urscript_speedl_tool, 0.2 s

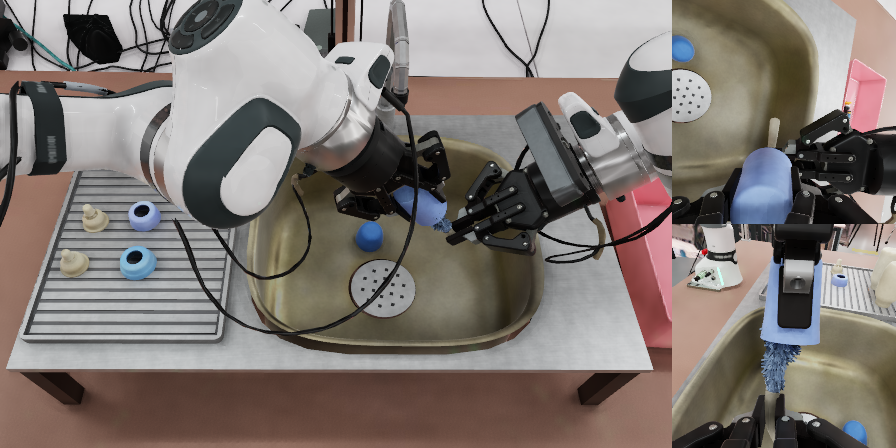R 155 604 396, -80 59 -12, -21 -9 97, 13. L 103 540 398, 57 81 13, 79 -59 16, 44. Camera 873, 0 83 56, 100 0 0

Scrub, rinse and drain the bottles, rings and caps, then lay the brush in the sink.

speedl(in_tool([0.024, 0.005, 0.000, 0.00, 0.00, 0.00]), a=5) # right
rq_move(255) # right
speedl(in_tool([0.000, 0.000, 0.000, 0.00, 0.00, 0.00]), a=5) # left
rq_move(244) # left
